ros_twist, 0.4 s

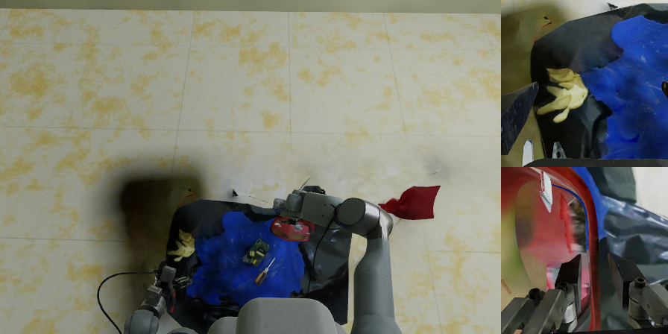R 521 -104 85, 12 -2 -99, 98 -18 12, 25. L 290 341 223, 77 -20 -61, -26 -96 -2, 101. Camera 65 45 1570, 43 3 -90, 3 -100 -2

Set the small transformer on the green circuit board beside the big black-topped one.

right_twist: {linear: {x: -0.001, y: 0.001, z: 0.001}, angular: {x: 0.00, y: 0.00, z: 0.00}}
right_gripper: {position: 0.026}
left_twist: {linear: {x: 0.000, y: 0.000, z: 0.000}, angular: {x: 0.00, y: 0.00, z: 0.00}}
left_gripper: {position: 0.101}
